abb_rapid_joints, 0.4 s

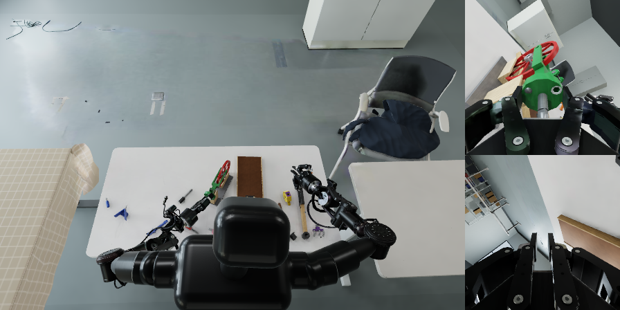R joints 42 -56 22 85 22 -4 -2, 496 -297 171, 80 33 -51, -60 30 -75, 17. L joints -9 32 -28 -92 75 22 -19, 371 109 121, 79 -59 -13, -20 -46 87, 54. Camera -134 13 1267, 54 -1 -84, 1 -100 2
T_ROB_R: MoveAbsJ [42.0,-55.5,21.9,84.6,21.5,-3.6,-2.2], vmax, fine, tool0;
T_ROB_R: g_MoveTo 17.2;
T_ROB_L: MoveAbsJ [-9.5,32.3,-27.7,-92.1,75.1,22.4,-18.7], vmax, fine, tool0;
T_ROB_L: g_MoveTo 54.5;

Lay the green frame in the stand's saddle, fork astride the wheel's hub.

T_ROB_R: g_MoveTo 16.6;
T_ROB_L: MoveAbsJ [-8.9,30.7,-27.6,-87.8,74.4,21.5,-23.1], vmax, fine, tool0;
T_ROB_L: g_MoveTo 14.1;
